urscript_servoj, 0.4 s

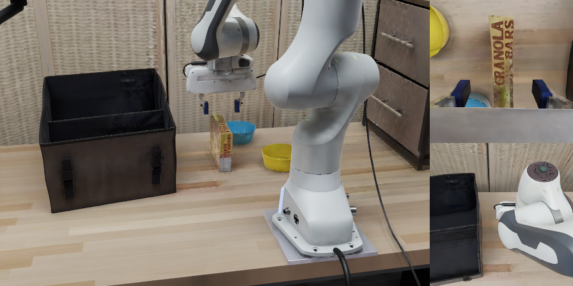R joints 12 -5 8 -153 1 148 65, 386 144 165, -1 0 -100, 1 100 0, 80. Camera -942 389 639, 91 -15 -40, -17 -99 0
servoj([0.2094, -0.0875, 0.1478, -2.6740, 0.0187, 2.5812, 1.1419])
rq_move(0)

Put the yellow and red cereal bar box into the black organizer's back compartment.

servoj([0.2096, -0.0621, 0.1494, -2.6787, 0.0079, 2.6154, 1.1557])
